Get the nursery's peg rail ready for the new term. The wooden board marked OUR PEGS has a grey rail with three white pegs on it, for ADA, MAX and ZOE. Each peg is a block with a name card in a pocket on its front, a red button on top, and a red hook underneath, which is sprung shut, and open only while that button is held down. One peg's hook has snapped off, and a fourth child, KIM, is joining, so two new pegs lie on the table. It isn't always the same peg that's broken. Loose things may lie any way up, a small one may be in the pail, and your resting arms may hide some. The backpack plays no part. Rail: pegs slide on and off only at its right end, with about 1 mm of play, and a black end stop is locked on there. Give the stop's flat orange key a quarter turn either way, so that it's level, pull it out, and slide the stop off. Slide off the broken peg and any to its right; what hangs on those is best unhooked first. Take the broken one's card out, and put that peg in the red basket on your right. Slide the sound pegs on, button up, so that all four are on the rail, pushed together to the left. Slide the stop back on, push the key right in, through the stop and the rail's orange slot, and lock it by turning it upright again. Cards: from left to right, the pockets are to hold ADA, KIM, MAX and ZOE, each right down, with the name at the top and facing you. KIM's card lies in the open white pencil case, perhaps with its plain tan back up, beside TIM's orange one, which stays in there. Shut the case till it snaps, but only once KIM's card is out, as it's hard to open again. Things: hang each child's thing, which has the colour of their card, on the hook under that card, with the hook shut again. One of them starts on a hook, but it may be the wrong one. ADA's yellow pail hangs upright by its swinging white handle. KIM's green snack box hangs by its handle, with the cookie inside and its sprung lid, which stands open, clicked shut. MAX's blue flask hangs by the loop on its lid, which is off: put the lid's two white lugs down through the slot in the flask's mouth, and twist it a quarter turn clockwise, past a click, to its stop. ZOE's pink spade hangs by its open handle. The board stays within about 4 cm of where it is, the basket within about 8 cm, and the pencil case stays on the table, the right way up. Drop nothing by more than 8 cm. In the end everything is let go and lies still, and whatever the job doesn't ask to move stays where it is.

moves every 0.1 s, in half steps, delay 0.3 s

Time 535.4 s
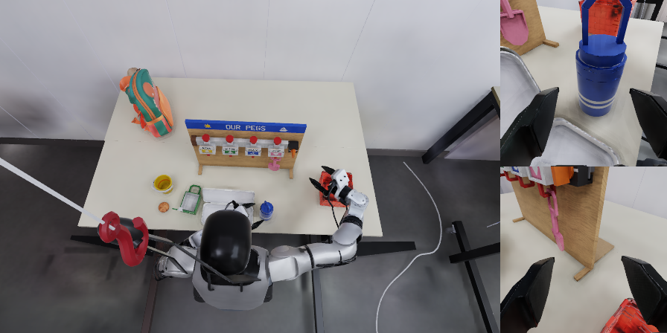C563 R561726362433521571572497569062e568701291 L509751331585528545546501411066e433742284

hold
hold
hold
hold
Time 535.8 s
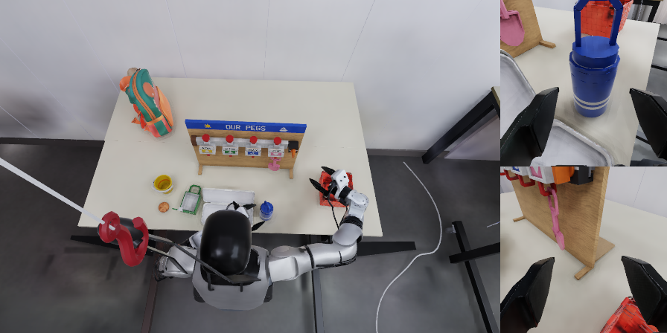C563 R561726361433522571572498569062e568701291 L510750330586527544546500411066e433743283

L513504507500494500500
L522506512500488500500
L526512513498486501500
L518514511499490504500
L514512510501494504500
L512512511
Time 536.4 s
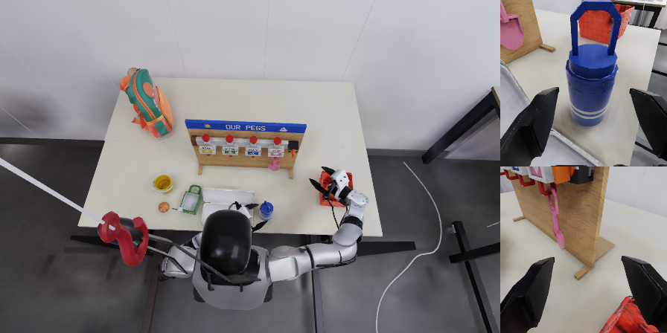C563 R561726361433522571572498569062e568701291 L513750331585525547549498413066e436744283

L514510512
L514510512
L514510510
L510508509
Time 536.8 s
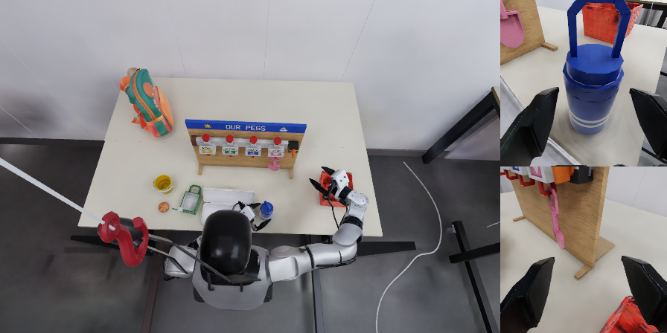C563 R561726361433522571572498569062e568701291 L516751332583526550552498415066e439745284

L505502505
hold
L501500502502500500460
L501500502502500500460
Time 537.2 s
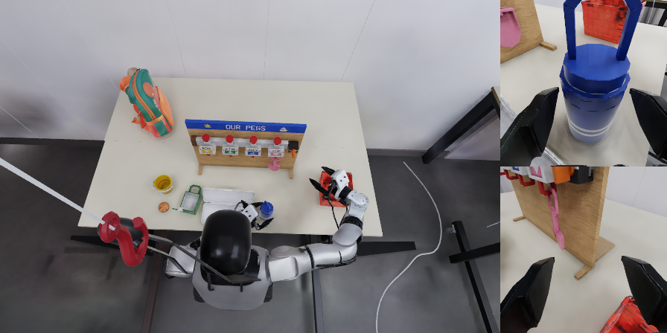C563 R561726361433522571572498569062e568701291 L518752333582527550552498415066e441745285

L501500502502500500460
L500500502502500500460
L500502502500500500460
L500500500500500500460
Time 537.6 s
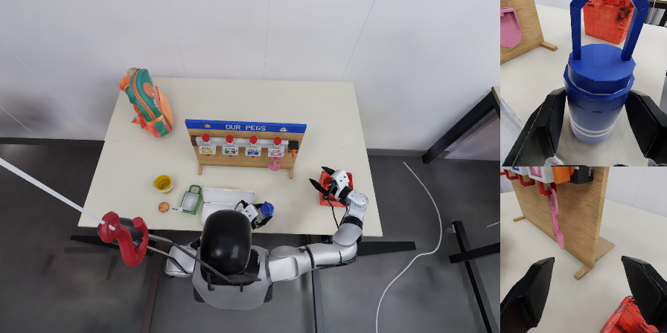C563 R561726361433522571572498569062e568701291 L518752334582527550552499415050e441745286

hold
hold
hold
hold
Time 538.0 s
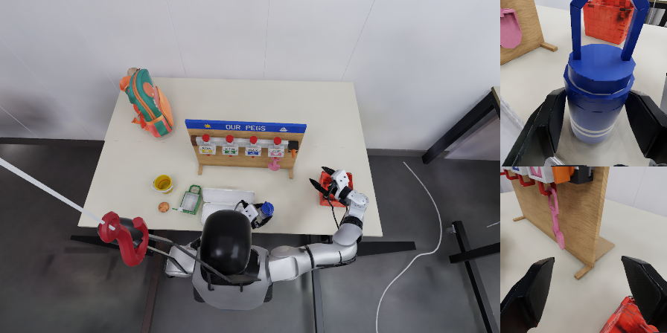C563 R561726361433522571572498569062e568701291 L518752334582527550552499415050e442745286

L500466500
L500432500
L498436500
L499466498
L498496500
L500496500
L502494500
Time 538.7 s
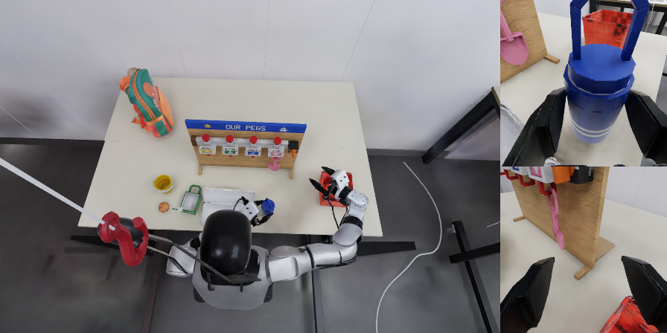C563 R561726361433522571572498569062e568701291 L518744334582527550552500415050e443745289

L502494500
L502494500
L500494500
hold
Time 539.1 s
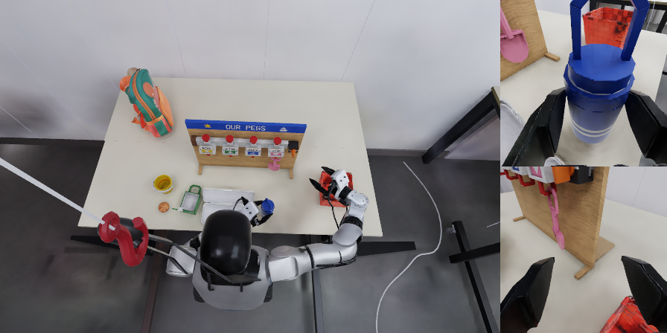C563 R561726361433522571572498569062e568701291 L517745334582528550552500415050e443745289

hold
hold
hold
L501494504502502499490e498498508
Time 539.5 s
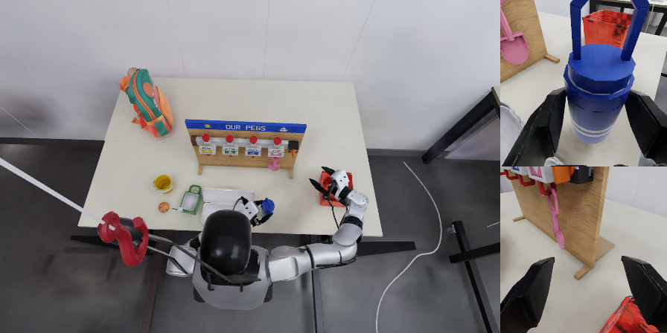C563 R561726361433522571572498569062e568701291 L518744334582527550552499415050e443745289

L505472514512506495490e490490531
L510442527523510491490e483478558
L511414538530512487490e477464581
L510392542534512482490e474448593
L503376544532508479490e473432592
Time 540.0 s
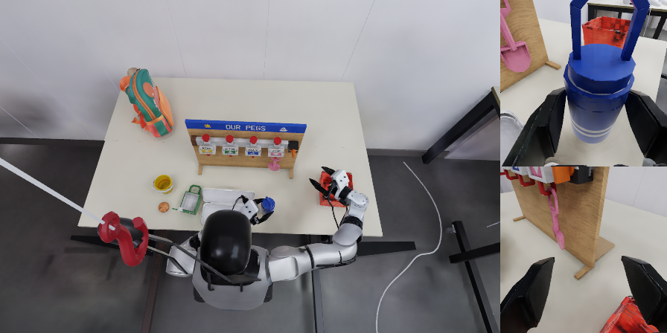C563 R561726361433522571572498569062e568701291 L518738336584521549550505413050e442742294

L499366543531506477490e476424585
L492370539526502478490e480424569
L487390534519500480490e483434549
L487424526512498486490e489456528
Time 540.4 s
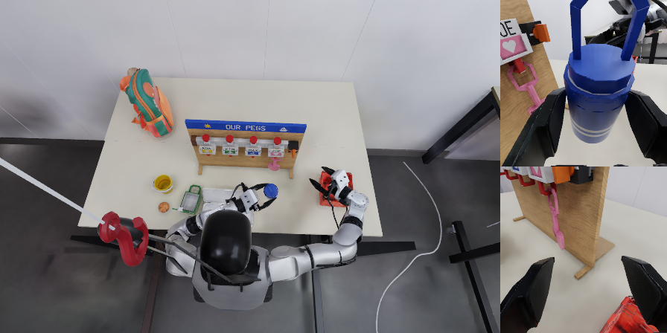C563 R561726361433522571572498569062e568701291 L520720343589503546544518412050e438734308

L491460520504496491490e495478513
L492482516501494496490
L492490516502494499490
L492492515502494500490
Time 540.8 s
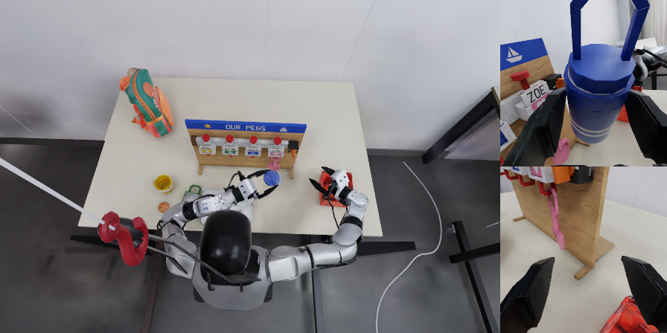C563 R561726361433522571572498569062e568701291 L520702346590489542544523413050e436724317

L492492515504496499490
L492492515504494499490
L495492513
L496492509
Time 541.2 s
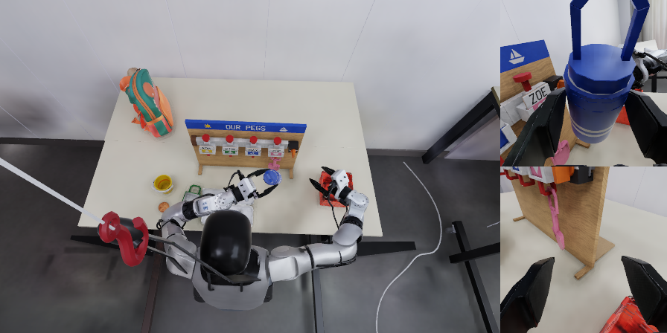C563 R561726361433522571572498569062e568701291 L520702346590488543544522413050e435723317

L496496507
L497500503
hold
hold
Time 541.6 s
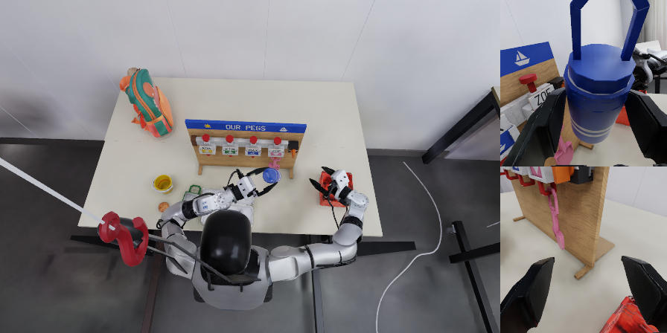C563 R561726361433522571572498569062e568701291 L519701347589487544546523414050e435723317

hold
L501494502502498500490e501494504
L504478507506492500490e504478516
L507460512513484499490e509456529
L509452515515476498490e512440534
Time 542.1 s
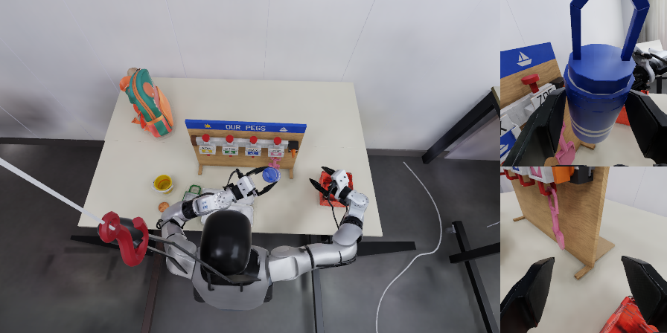C563 R561726361433522571572498569062e568701291 L519701348588487545547524415050e436721318

L504450516515472498490e514436533
L498458514513474497490e513442524
L495474511509480498490e509460515
L496492507502490500490e503480505
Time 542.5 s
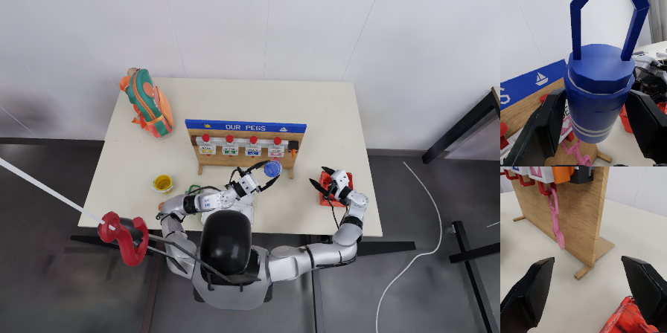C563 R561726361433522571572498569062e568701291 L520691350582480554558532425050e437714322

L499502504
L499502504
hold
hold
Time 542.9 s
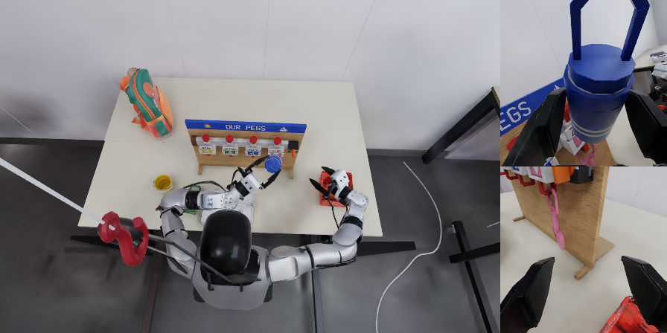C563 R561726361433522571572498569062e568701291 L519687351577477559563535431050e438708325

hold
hold
L493518519490490499490e502510499
L476570554463474501490e506536493
L452642585429454505490e511566482
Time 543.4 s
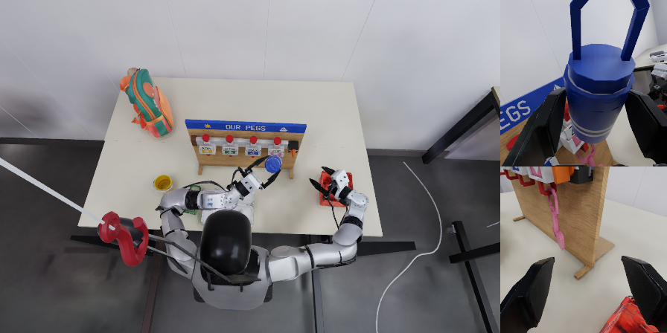C563 R561726361433522571572498569062e568701291 L519687351577477559563535431050e438709325

L429704585406440511490e512586468
L419732550400440520490e514588460
L425714510410452522490e513576458
L450648487438470517490e510550468
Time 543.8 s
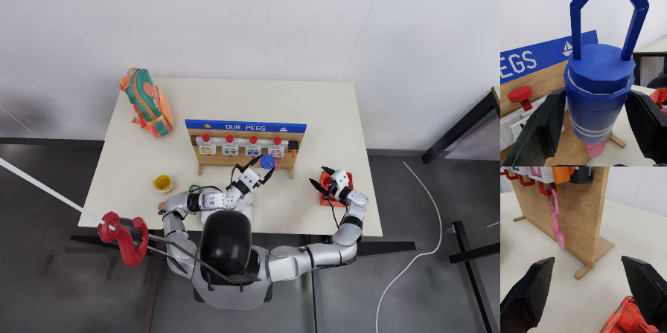C563 R561726361433522571572498569062e568701291 L514704361564498577576517437050e439716322

L477570486469488509490e506522485
L496520491489498503490
L504504493
L506502493
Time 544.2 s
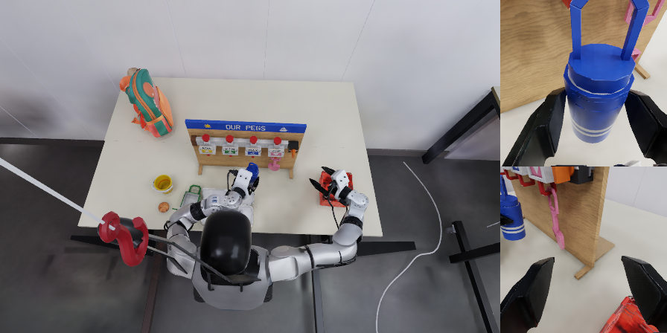C563 R561726361433522571572498569062e568701291 L501739364538545581590500457050e441728316

L508498494
L508498494
L506498493
L505498495
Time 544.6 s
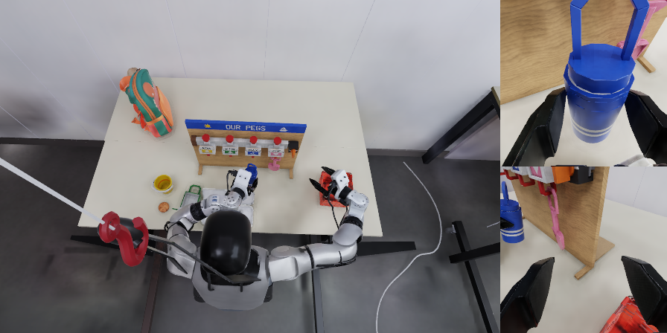C563 R561726361433522571572498569062e568701291 L500739364537547580591500458050e441728316

L505498497
hold
hold
hold
hold
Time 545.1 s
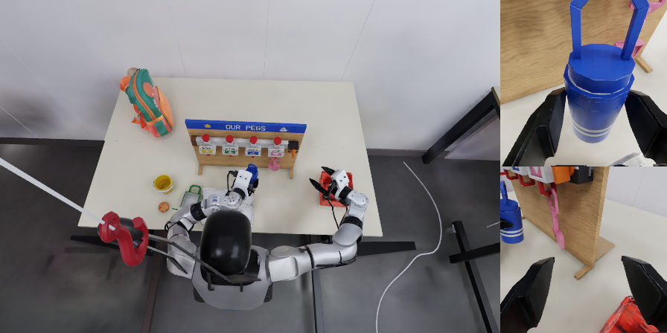C563 R561726361433522571572498569062e568701291 L501739363538546580590500457050e441728316

R465470499506498485460
R431438497510496469460
R395428498514490460460
R386432504514490460470
R387442513512490460482
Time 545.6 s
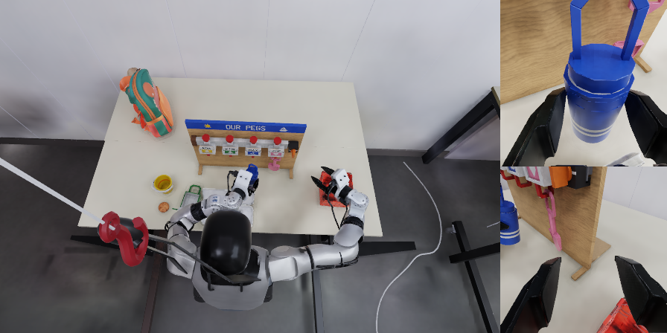C563 R560722362436524573573492568040e568698289 L501739363538546580590500457050e441728316

R392442518515492456500
R406456522513494458500
R420460521512496462500
R433468520510496468500
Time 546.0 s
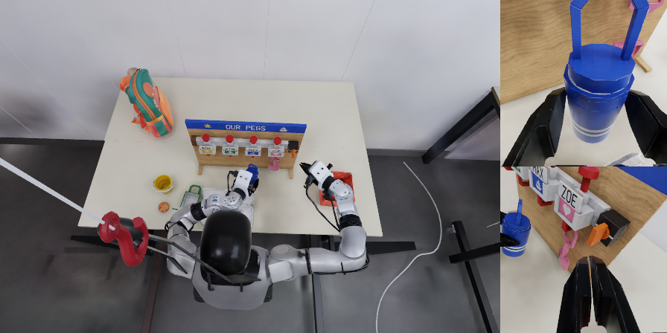C563 R542709363439533572565469570000e568686283 L501739363538547580590500457050e442728316

R437468521510496468500
R436464523513498466500
R441464522512498468500
R446468527514500469500
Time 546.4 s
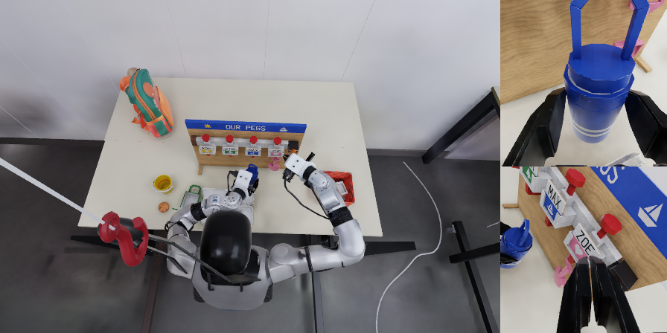C563 R526701367444541572552450569000e567686289 L501739363538547580590500457050e442728316

R448472534514500469500
R446478534512500470500
R477488527507504479500
R479492526506502483500
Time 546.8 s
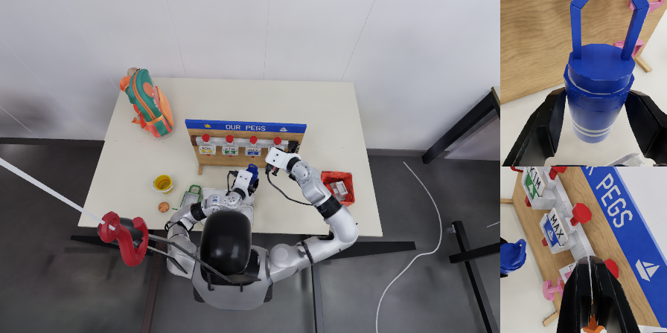C563 R513694371449544574539436566000e563685299 L501739363538547580590500457050e442728316

R479490526508502485500
R469486523508498484500
R482486522508502485500
R485488519507500487500
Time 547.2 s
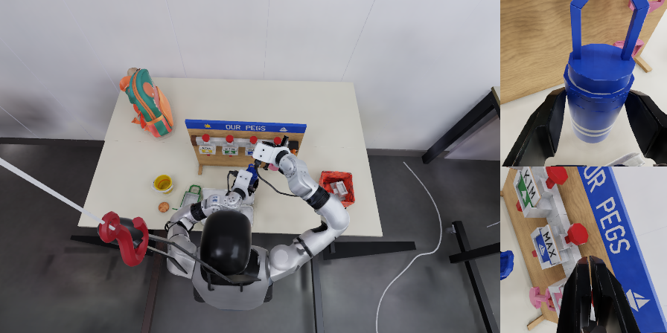C563 R509693374454547575533431564000e558684306 L501739363538547580590500457050e442728316

R485488517506500491500
R484488514508500492500
R480486514508500492500
R482486512508500492500
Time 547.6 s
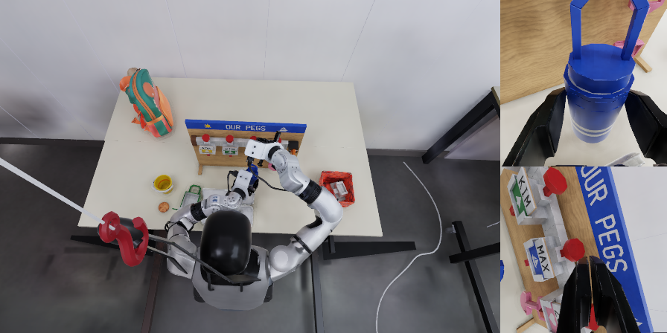C563 R505692377457549576527427563000e554682310 L501739363538547580590500457050e442728316

R486484513508500494500
R492486508507500496500
R495488505505500497500
R493488502505498497500
